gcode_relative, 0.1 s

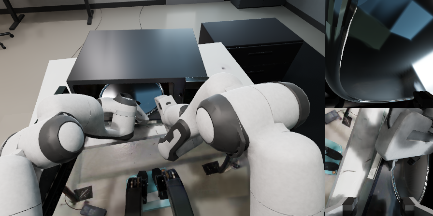R 618 -102 121, 63 23 -74, 70 25 67, 48. L 733 -14 70, 42 -65 -63, 88 46 12, 78. Camera 11 -8 854, 67 -10 -74, -15 -99 0

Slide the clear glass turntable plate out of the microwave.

T1 G91 G1 X0.0 Y0.0 Z0.0 A0.0 B0.0 C0.0 S50.1
T2 G91 G1 X2.2 Y3.8 Z-0.2 A0.0 B0.0 C0.0 S78.0
